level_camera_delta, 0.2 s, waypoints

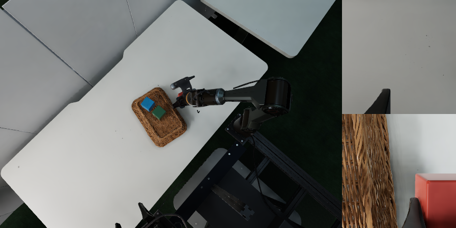R 69 895 275, -16 94 29, 89 2 45, 49. L -142 722 -202, -48 57 67, 77 -9 63, 97. Camera 1018, 0 98 21, 100 0 0

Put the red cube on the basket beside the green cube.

R479494464499486499456 L500500500500500500501
